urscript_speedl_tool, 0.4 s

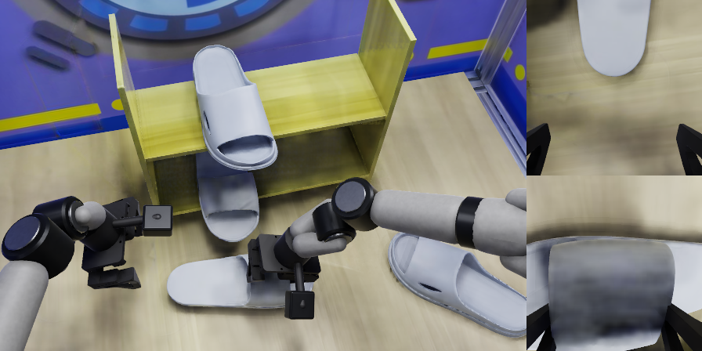R 10 886 373, -37 93 -6, -92 -38 -13, 67. L -204 800 369, 32 95 1, 8 -2 -100, 89. Camera 941, 0 84 55, 100 0 0

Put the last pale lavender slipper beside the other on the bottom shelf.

speedl(in_tool([0.072, 0.037, -0.108, 0.01, -0.01, 0.01]), a=5) # right
rq_move(181) # right
speedl(in_tool([0.000, 0.000, 0.000, 0.00, 0.00, 0.00]), a=5) # left
rq_move(0) # left
